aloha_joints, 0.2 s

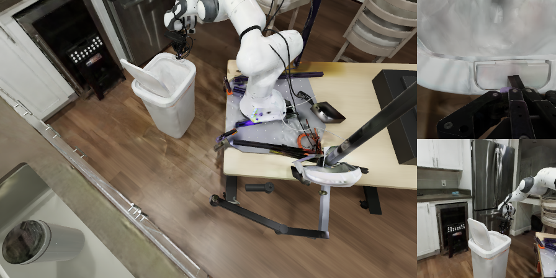R joints -59 77 9 -64 10 131 53, 450 -511 -339, 13 28 -95, 90 -43 0, 0. Camera 179 653 773, 3 -45 -89, -100 -7 0
[-1.022, 1.341, 0.149, -1.124, 0.178, 2.284, 0.927, 0.00]

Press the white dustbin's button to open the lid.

[-1.018, 1.315, 0.144, -1.151, 0.175, 2.286, 0.924, 0.00]
